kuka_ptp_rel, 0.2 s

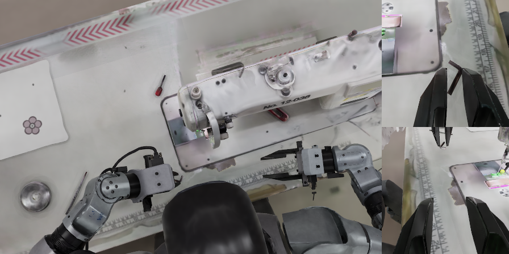R joints 23 -55 -1 -10 39 -31 73, 117 -145 70, 18 95 -26, 98 -18 0, 30. L joints -22 73 -24 -47 -37 36 -47, 144 49 53, -8 -74 -66, -100 8 3, 14. Camera 111 23 901, 16 -4 -99, -27 -96 0

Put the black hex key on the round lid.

R: GRIP(30.0)
L: PTP_REL {A1 1.05, A2 0.23, A3 0.79, A4 -0.31, A5 -0.09, A6 -0.29, A7 0.52}
L: GRIP(0.0)
